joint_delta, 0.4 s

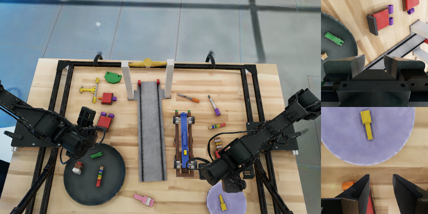R joints 35 87 67 -63 -10 -56, -184 -244 130, -21 -3 -98, 0 100 -3, 26. L joints -22 65 51 -65 -27 -2, -29 247 154, 32 -36 -88, 84 -32 43, 34. Camera -307 -1 1037, 40 -1 -92, 1 -100 2

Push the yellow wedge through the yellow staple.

R611560532516537613507 L500500500500500500499
